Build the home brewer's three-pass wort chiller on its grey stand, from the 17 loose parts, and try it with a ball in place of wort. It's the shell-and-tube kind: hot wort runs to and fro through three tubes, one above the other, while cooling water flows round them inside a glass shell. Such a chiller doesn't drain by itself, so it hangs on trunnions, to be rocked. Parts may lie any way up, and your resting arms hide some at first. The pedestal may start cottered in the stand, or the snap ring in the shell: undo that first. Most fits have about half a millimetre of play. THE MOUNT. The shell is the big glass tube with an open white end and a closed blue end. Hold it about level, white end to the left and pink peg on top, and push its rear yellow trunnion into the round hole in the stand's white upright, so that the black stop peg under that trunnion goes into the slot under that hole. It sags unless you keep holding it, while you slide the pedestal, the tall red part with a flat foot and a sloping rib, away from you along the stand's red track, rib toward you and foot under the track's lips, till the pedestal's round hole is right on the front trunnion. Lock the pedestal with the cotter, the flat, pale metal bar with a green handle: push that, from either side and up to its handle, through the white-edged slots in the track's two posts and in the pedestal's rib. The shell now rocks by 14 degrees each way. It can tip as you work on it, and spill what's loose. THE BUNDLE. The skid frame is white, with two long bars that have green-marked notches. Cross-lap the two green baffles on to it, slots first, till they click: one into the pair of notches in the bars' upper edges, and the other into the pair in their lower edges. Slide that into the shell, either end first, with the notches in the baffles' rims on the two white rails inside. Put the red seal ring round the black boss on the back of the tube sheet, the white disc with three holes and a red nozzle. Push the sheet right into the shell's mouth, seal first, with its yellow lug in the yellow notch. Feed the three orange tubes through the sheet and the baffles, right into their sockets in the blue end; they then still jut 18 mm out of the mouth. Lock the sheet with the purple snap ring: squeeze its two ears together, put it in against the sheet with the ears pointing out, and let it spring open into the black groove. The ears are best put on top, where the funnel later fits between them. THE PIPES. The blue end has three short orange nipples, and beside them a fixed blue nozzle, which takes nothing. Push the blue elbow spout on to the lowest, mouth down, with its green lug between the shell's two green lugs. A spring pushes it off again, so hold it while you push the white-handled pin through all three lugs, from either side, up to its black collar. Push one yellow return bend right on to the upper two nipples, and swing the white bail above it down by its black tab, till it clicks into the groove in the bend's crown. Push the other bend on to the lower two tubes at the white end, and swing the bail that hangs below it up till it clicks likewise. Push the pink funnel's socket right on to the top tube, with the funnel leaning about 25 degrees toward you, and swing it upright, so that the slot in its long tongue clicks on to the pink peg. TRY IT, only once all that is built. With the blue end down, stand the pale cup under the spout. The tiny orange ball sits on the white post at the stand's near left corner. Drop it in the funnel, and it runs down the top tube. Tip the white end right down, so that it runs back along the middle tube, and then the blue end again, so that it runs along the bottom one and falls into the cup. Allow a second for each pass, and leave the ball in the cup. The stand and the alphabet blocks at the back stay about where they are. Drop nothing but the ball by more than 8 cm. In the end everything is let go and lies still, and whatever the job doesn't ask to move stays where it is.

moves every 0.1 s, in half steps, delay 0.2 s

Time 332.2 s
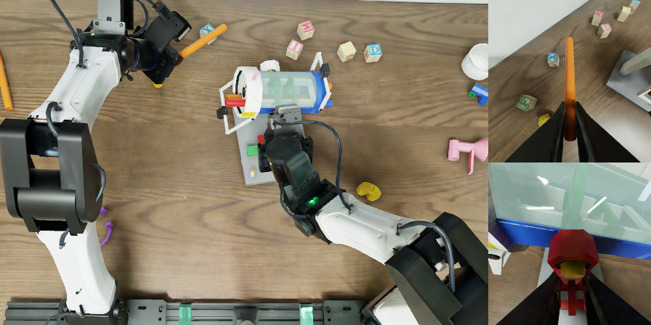C572 R520688334490550586599496514027 L471687362549579536563497423015

L473404370535582519490
L483418381538576514490
L493438408534562507490
L499452427527550504490
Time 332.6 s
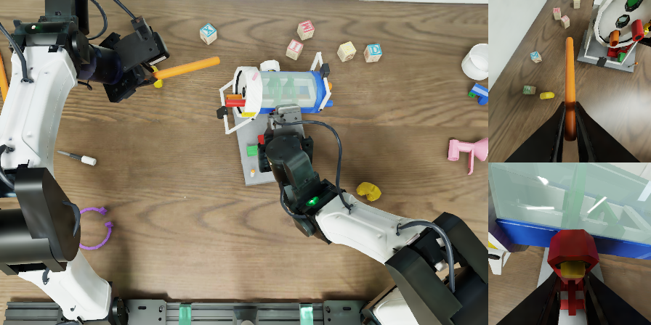C572 R520688334490550586599496514027 L462673341552582524532507405015

L505462447521538501490
L505470456518530500490
L512474470519522502490
L519480478518520504490
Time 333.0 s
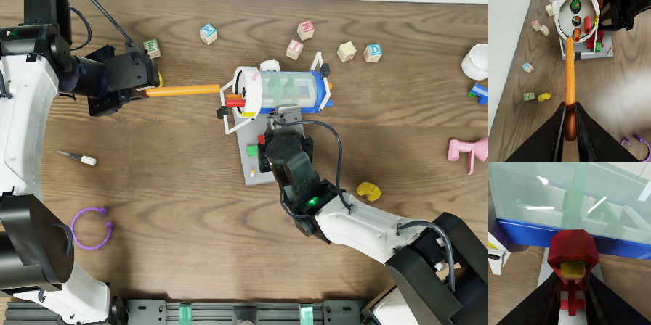C572 R520688334490550586599496514027 L461669333553582519512515402015

L525496485508512502490
L526512492500504500490
L525504499501502498490
L522494504503500499490
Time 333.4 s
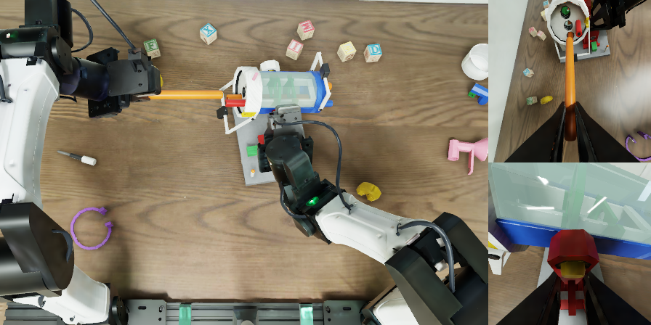C572 R520688334490550586599496514027 L462669333553582519506519402015

L523494502
L525496503
L518496500
L510496498
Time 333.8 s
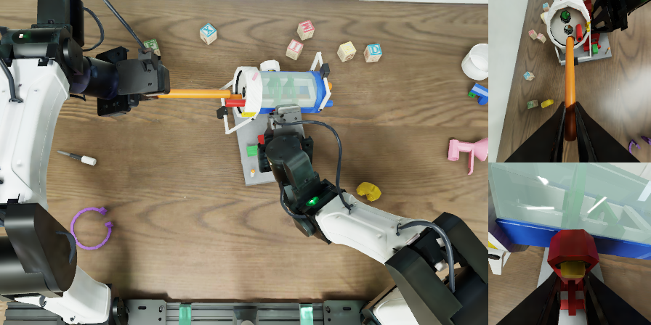C572 R520688334490550586599496514027 L466669334553582520506520402015

L504498497
L504496497
L504496497
L504496497
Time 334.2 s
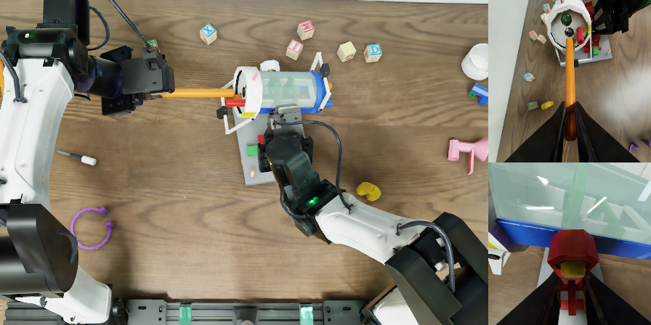C572 R520688334490550586599496514027 L467669334553582520506520402015

L504496495
L504498495
L503498495
L501498494
L501496494
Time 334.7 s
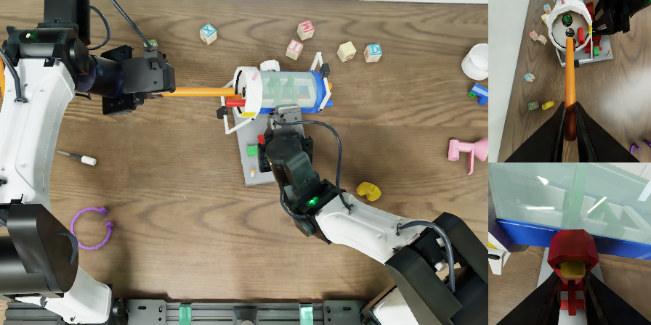C572 R520688334490550586599496514027 L467669334553582520506520402015

L502496496
L502494496
L501494498
L500496500
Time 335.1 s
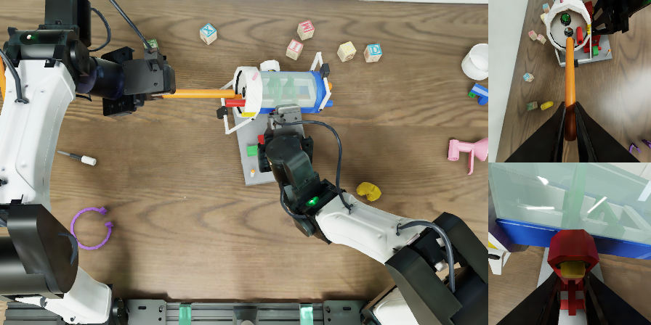C572 R520688334490550586599496514027 L467669334553582520506520402015

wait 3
L506500501
L513500502
L516500503500498500490
L514502502
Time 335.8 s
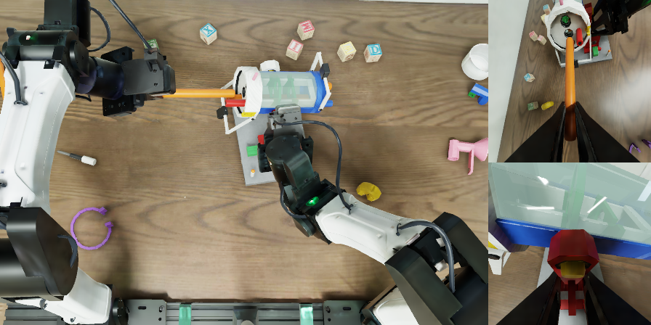C572 R520688334490550586599496514027 L468668334554582520506521402015

L511504501
L506504501
hold
hold
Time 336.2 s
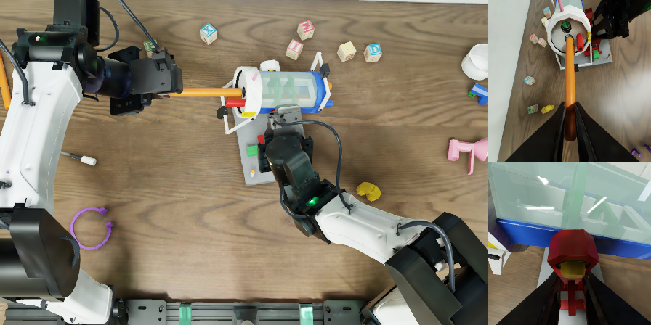C572 R520688334490550586599496514027 L470669334554581521506520402015

hold
hold
hold
hold
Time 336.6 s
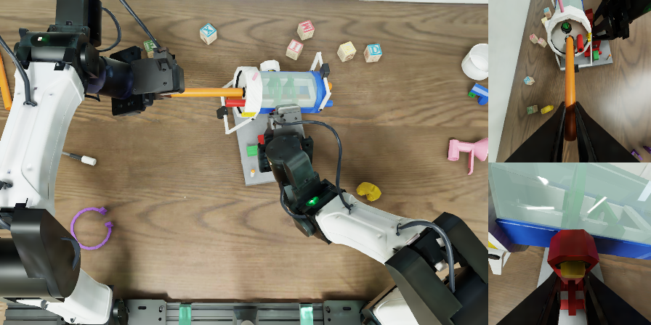C572 R520688334490550586599496514027 L471669334554582521507520402015

hold
hold
hold
L506500501
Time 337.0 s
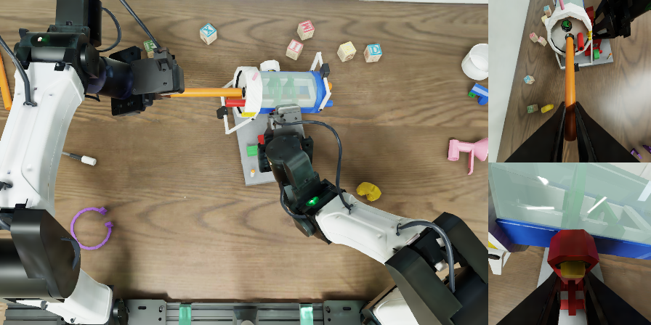C572 R520688334490550586599496514027 L470669334553582521507520402015

L510502502
L513502502
L513504502
L513504502
L511504501
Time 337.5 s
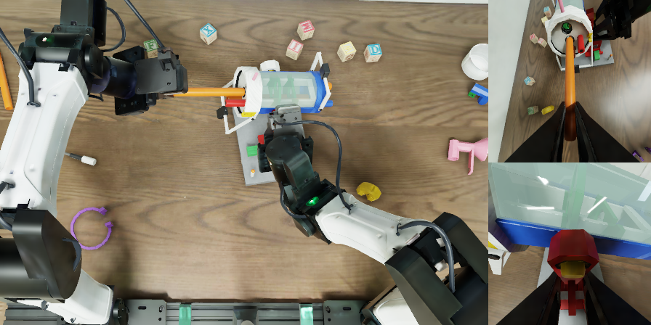C572 R520688334490550586599496514027 L472669334553582521507521402015

L511504501
L510504502
L506504501
L502502501
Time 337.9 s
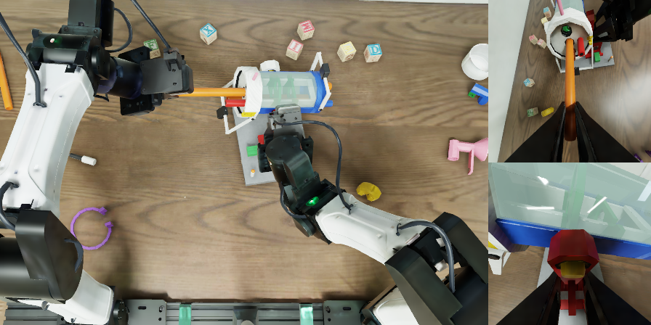C572 R520688334490550586599496514027 L474670335553582521507521402015

hold
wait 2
L512512503497500501490
L522524506495500502490
L530526507495500502490
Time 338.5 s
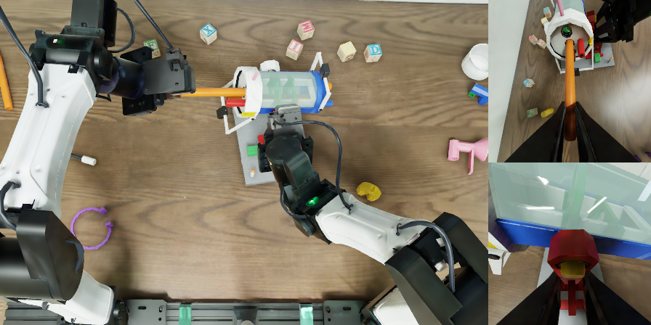C572 R520688334490550586599496514027 L475670335553582521507521402015

L530528507493498501490
L531528506491498500490
L532530507492498498490
L532522507495498497490
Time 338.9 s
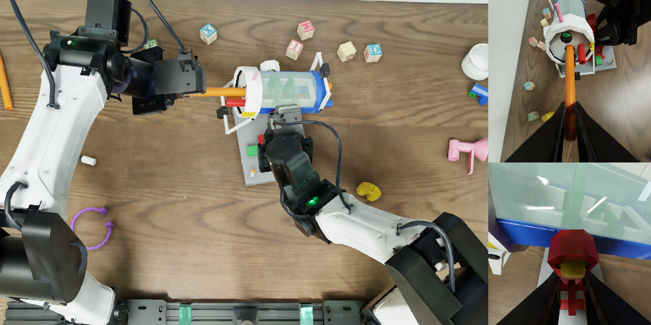C572 R520688334490550586599496514027 L479670335552583522506522403015

L533512505496498498490
L529512505
L526512506
L522512506495500496490
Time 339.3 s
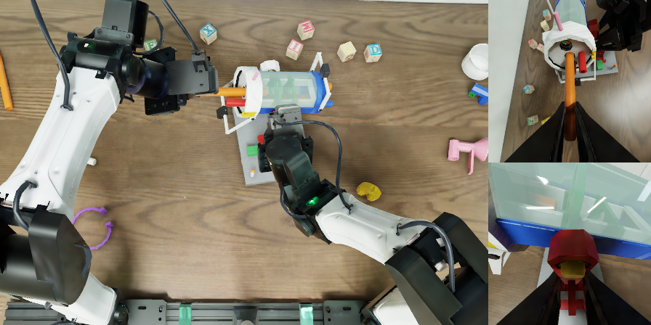C572 R520688334490550586599496514027 L484671336551583523507523403015

L522514506495502496490
L520514505495502496490
L517512506495502496490
L514512504495502496490
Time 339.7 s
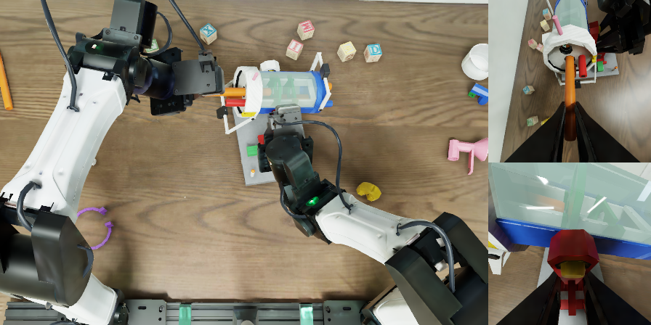C572 R520688334490550586599496514027 L485672336550583523507523403015

L513512506496502494490
L513512506496502494490
L512512503495502496490
L509510504495502496490
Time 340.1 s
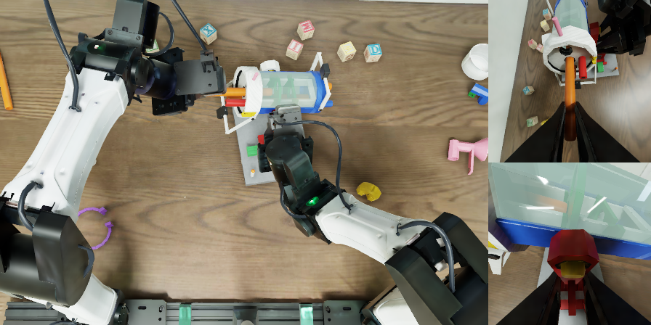C572 R520688334490550586599496514027 L486672336550583523507523403015

L505506503
L501504503
hold
hold
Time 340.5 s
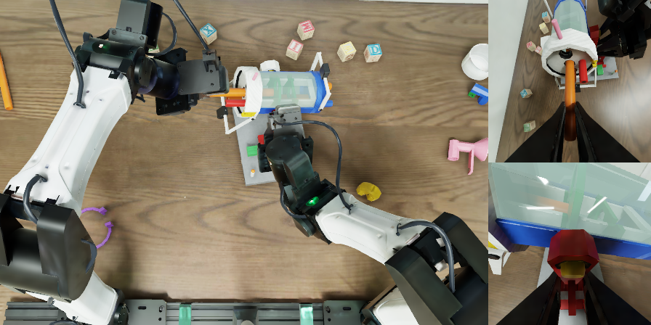C572 R520688334490550586599496514027 L487673336553582521507520402015

hold
L497500501501500503522
L497498501501500503522
L497498501501500503516
L497498501
L497498501
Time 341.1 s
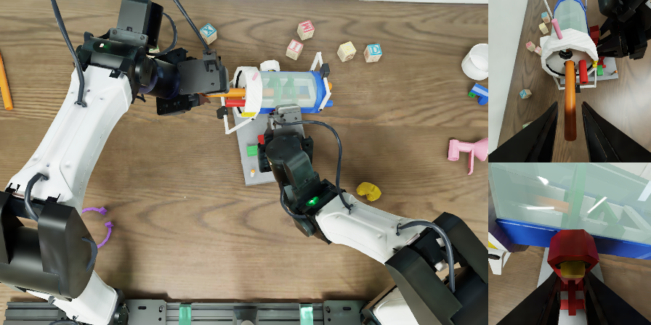C572 R520688334490550586599496514027 L488673336553582521507520402035

hold
hold
hold
hold
hold
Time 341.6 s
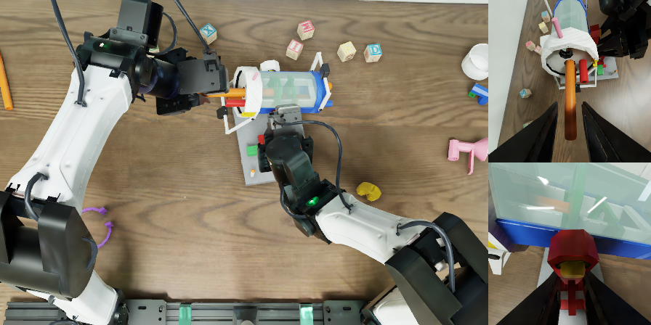C572 R520688334490550586599496514027 L487673337552583521507520402035

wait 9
L495486502490498489500
L489472504480494477500
L494474508471492468500
L491490509461490466500
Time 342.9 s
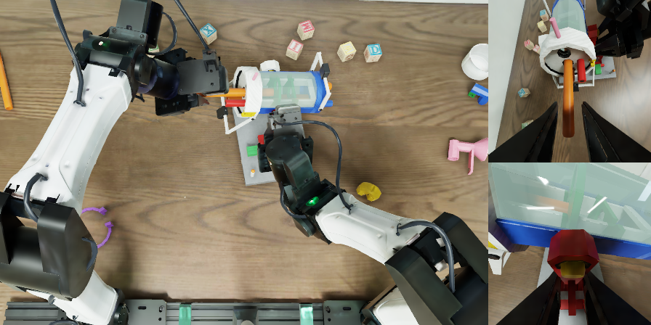C572 R520688334490550586599496514027 L487670335554582518508517402035

L495502506455490465500
L497502507455488463500
L497496507458484462500
L497494507458482462500
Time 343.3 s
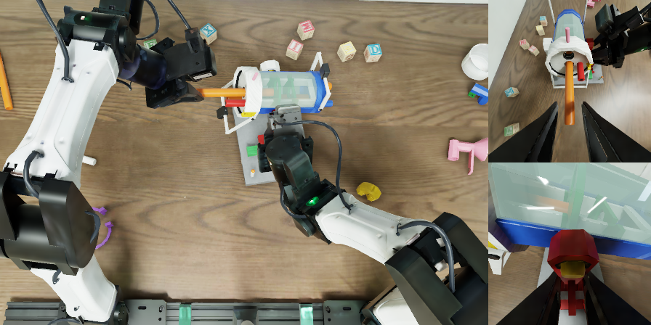C572 R520688334490550586599496514027 L485669335563577504513494401035

L496492509455482463500
L495494511455480463500
L492496512455478463500
L493496510455476463500
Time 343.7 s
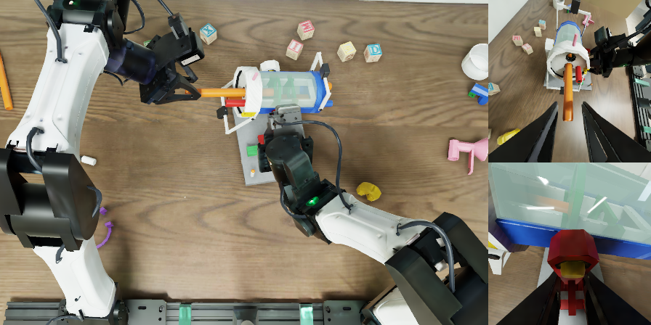C572 R520688334490550586599496514027 L485667335574567494518472406035

L492494512458476467500
L492496512460478468500
L495502506464480474500
L495512502468484478500
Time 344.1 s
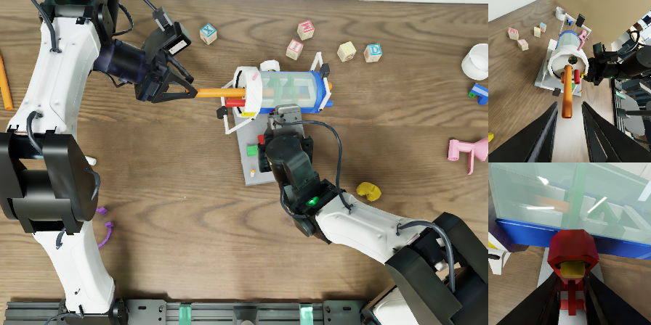C572 R520688334490550586599496514027 L484665334583555489522451416035

L496512500473486483500
L496514500475488484500
L493518501474488485500
L493518501474488485500
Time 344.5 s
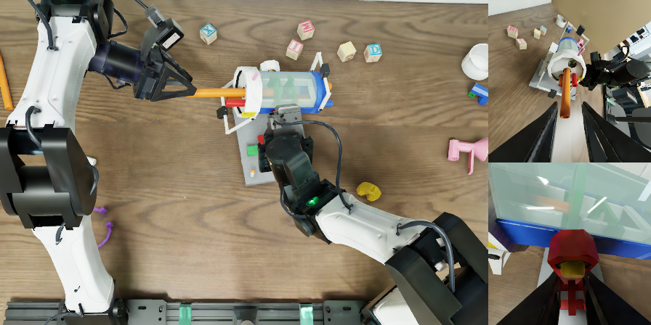C572 R520688334490550586599496514027 L484664334586549489523443421035

L499520502477490487500
L507518503482492487500
L505520503479492488500
L502520501477490487500
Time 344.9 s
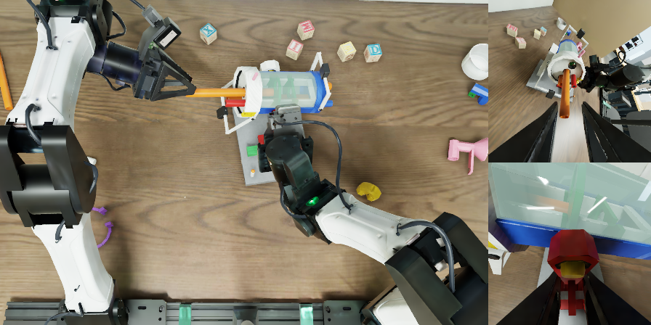C572 R520688334490550586599496514027 L484663334588546489523438425035

L496526500477490492500
L492530498478492496500
L494528499482492496500
L493526501484494497500
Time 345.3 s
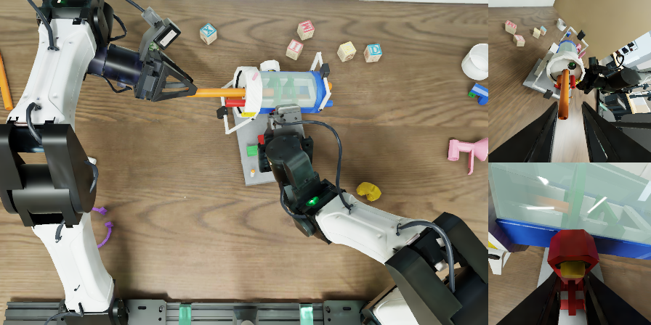C572 R520688334490550586599496514027 L485663334589544489523435428035

L494524499485494495500
L493522501486494496500
L495522502486494496500
L493522501486494496500
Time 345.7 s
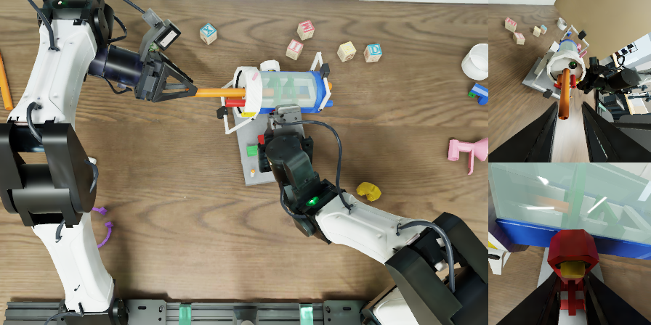C572 R520688334490550586599496514027 L485664334589544489524434429035

L495518502489496495500
L496512503494496495500
hold
hold
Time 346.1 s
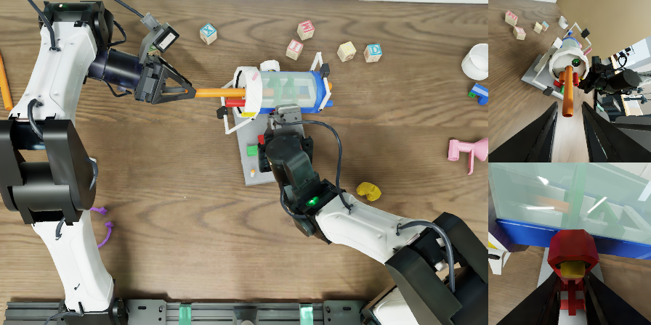C572 R520688334490550586599496514027 L484667334590542488524429434035

L500496500
hold
hold
hold
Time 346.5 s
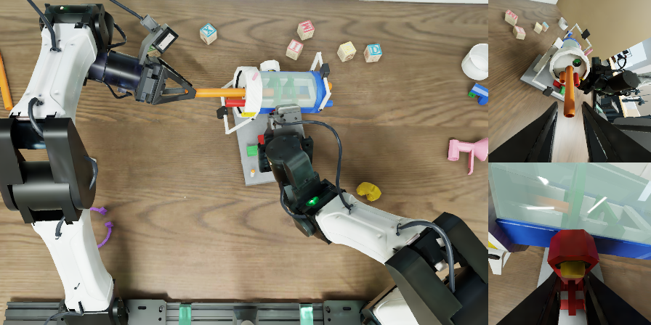C572 R520688334490550586599496514027 L484667334590541488524428434035

L500498500502500501464
L500498500502500501464
L500498500502500501486
L500498500501500503486
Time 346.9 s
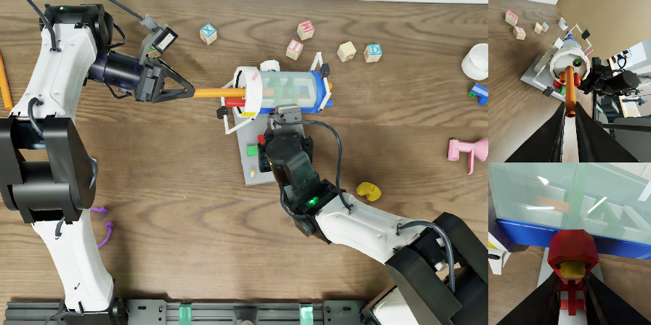C572 R520688334490550586599496514027 L484667334591541488524428434015

L500498500501502503486
hold
hold
hold
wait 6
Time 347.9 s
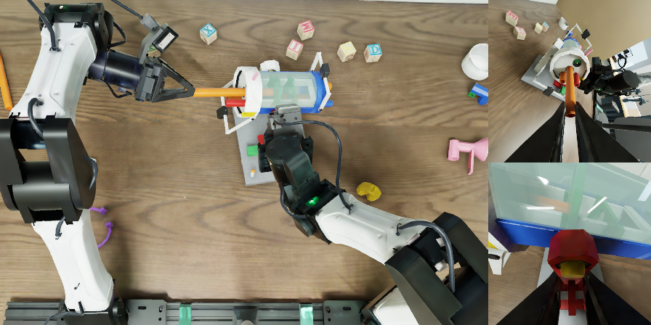C572 R520688334490550586599496514027 L484666334590542488524429434015

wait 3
L517504501501502498490
L534506503503504499490
L539496503504504500490
L539484497505502498490
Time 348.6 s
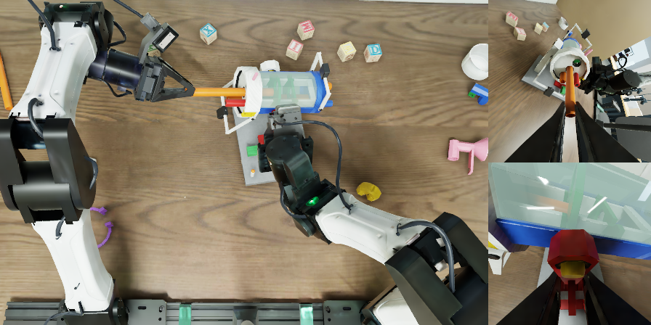C572 R520688334490550586599496514027 L485667335590543488524431431015

L532496498496498498490
L532508498490498498490
L519506498488494497490
L506506501491492496490
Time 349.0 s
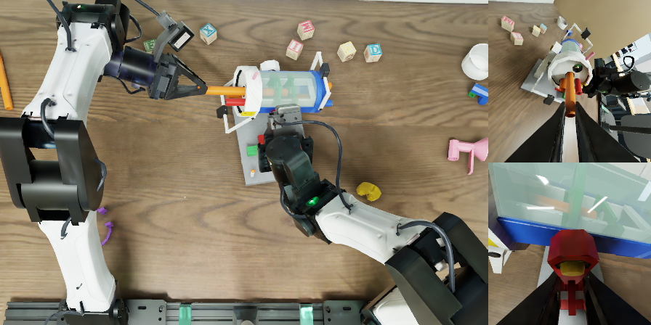C572 R520688334490550586599496514027 L491668336589544487523434429015

L506504496488492497490
L509502491489496499490
L507502490491496500490
L504500491495498502490
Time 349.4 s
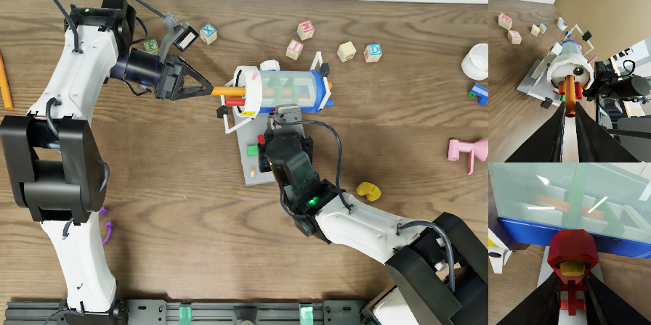C572 R520688334490550586599496514027 L493669336590542487523430432015

L502500492
L502500492
L501500494
L501500494
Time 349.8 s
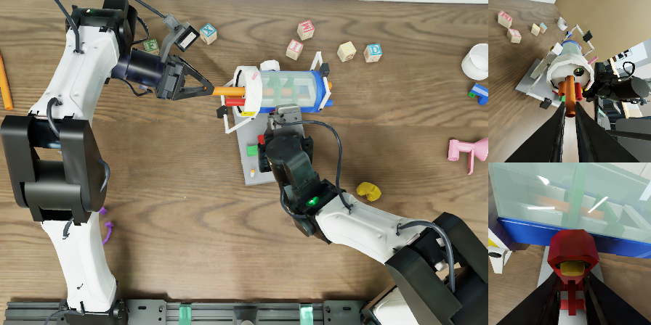C572 R520688334490550586599496514027 L493669336590541487523429433015

L501500494
L499500493
L499500493
L500498496
